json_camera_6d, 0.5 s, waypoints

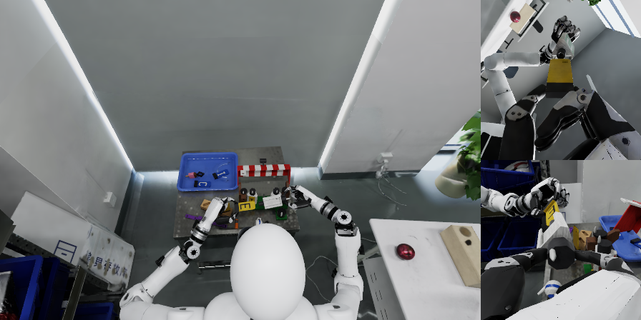R 188 164 1034, -99 13 7, -5 -75 66, 28, tips -5 111 212, -5 156 204, -15 117 145, -33 120 143, -51 125 142. L -18 200 1021, 99 -8 -14, -10 -99 -12, 35, tips 86 97 177, 88 162 182, 74 120 126, 90 121 117, 107 125 111. Camera 1117, 0 -63 -78
{"right": {"position": [0.188, 0.164, 1.034], "rotation": [-0.137, -0.652, -0.746, -0.047, -0.748, 0.662], "gripper": 0.028, "thumb": [-0.005, 0.111, 0.212], "index": [-0.005, 0.156, 0.204], "middle": [-0.015, 0.117, 0.145], "ring": [-0.033, 0.120, 0.143], "little": [-0.051, 0.125, 0.142]}, "left": {"position": [-0.018, 0.200, 1.021], "rotation": [0.131, -0.137, 0.982, -0.098, -0.987, -0.125], "gripper": 0.035, "thumb": [0.086, 0.097, 0.177], "index": [0.088, 0.162, 0.182], "middle": [0.074, 0.120, 0.126], "ring": [0.090, 0.121, 0.117], "little": [0.107, 0.125, 0.111]}}

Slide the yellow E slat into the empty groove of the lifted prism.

{"right": {"position": [0.188, 0.164, 1.035], "rotation": [-0.137, -0.651, -0.746, -0.046, -0.748, 0.662], "gripper": 0.000, "thumb": [-0.005, 0.110, 0.212], "index": [-0.005, 0.156, 0.204], "middle": [-0.015, 0.117, 0.145], "ring": [-0.033, 0.120, 0.143], "little": [-0.051, 0.125, 0.142]}, "left": {"position": [-0.010, 0.204, 1.017], "rotation": [0.177, -0.137, 0.975, -0.196, -0.975, -0.102], "gripper": 0.000, "thumb": [0.086, 0.097, 0.177], "index": [0.088, 0.162, 0.182], "middle": [0.074, 0.120, 0.126], "ring": [0.090, 0.121, 0.117], "little": [0.107, 0.125, 0.111]}}
